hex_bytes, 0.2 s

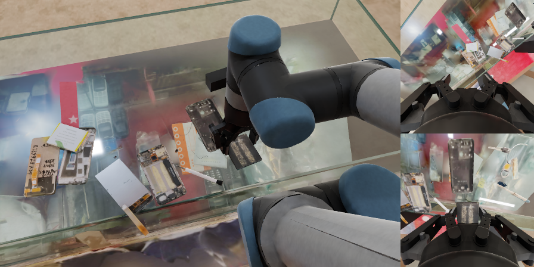R 82 630 381, 1 100 -4, 92 0 40, 57. L -398 392 370, 0 100 -1, 88 0 -47, 85. Camera 701, 0 84 54, 100 0 0

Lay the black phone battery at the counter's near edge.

7FA80189A80483380672B800800800800800800004
